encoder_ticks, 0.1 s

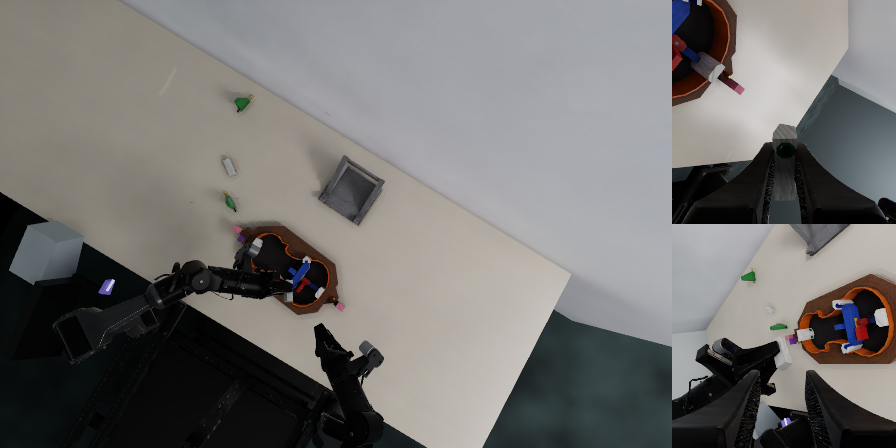R joints 5 61 -62 46 65 24, 238 -139 330, 43 69 -58, -26 -52 -81, 33. L joints -32 84 -59 -59 38 -37, 272 -5 248, 28 -77 -58, 55 -36 75, 15. Camera 399 -84 1314, 7 5 -100, 50 -86 -1
2099,2742,1345,2567,2782,2318,33,1680,3003,1374,1373,2482,1624,15

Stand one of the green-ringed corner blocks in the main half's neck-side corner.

2119,2689,1356,2526,2794,2219,32,1680,2954,1429,1326,2495,1522,0
